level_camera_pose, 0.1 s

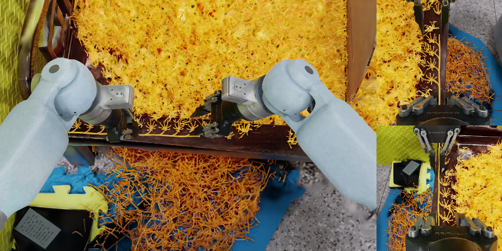R 11 1243 383, -57 82 2, 3 0 100, 36. L -110 1265 369, 33 94 -1, -4 0 -100, 11. Camera 1286, 0 96 29, 100 0 0
R503811346443582502503500600036 L473816342533594499496500400011

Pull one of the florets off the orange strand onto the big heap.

R503811346443582502504500600035 L472818343534594499496500400011
